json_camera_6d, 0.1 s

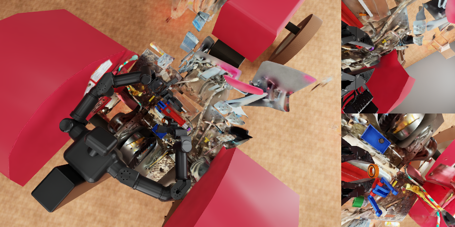R -44 55 1369, -40 -29 87, 20 -95 -23, 38. L 74 -35 1258, 68 66 33, -5 48 -87, 57. Camera 1586, 0 -15 -99
{"right": {"position": [-0.044, 0.055, 1.369], "rotation": [-0.897, -0.080, -0.434, 0.196, -0.953, -0.231], "gripper": 0.038}, "left": {"position": [0.074, -0.035, 1.258], "rotation": [0.732, -0.578, -0.361, -0.048, 0.484, -0.874], "gripper": 0.057}}

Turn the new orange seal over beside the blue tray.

{"right": {"position": [-0.070, 0.056, 1.386], "rotation": [-0.946, -0.025, -0.322, 0.087, -0.980, -0.180], "gripper": 0.027}, "left": {"position": [0.074, -0.037, 1.259], "rotation": [0.730, -0.579, -0.362, -0.045, 0.488, -0.872], "gripper": 0.057}}
